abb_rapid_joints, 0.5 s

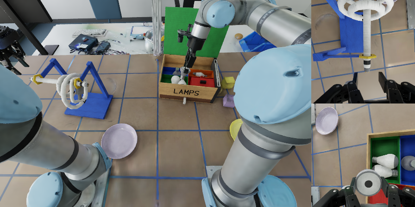R joints 92 -69 78 -83 -76 -81, 555 -144 243, -29 23 -93, 94 -10 -32, 55. L joints -48 -88 -89 -92 90 -221, 449 594 353, 0 0 -100, -99 14 0, 47. Camera 1 -5 750, 55 3 -83, 1 -100 -2
T_ROB_R: MoveAbsJ [91.9,-69.4,78.1,-82.6,-76.0,-81.3], vmax, fine, tool0;
T_ROB_R: g_MoveTo 55.0;
T_ROB_L: MoveAbsJ [-48.1,-88.4,-89.1,-91.8,90.2,-220.9], vmax, fine, tool0;
T_ROB_L: g_MoveTo 46.5;

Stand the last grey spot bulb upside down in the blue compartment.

T_ROB_R: MoveAbsJ [95.0,-63.1,69.9,-97.5,-90.2,-76.0], vmax, fine, tool0;
T_ROB_R: g_MoveTo 14.8;
T_ROB_L: g_MoveTo 46.0;
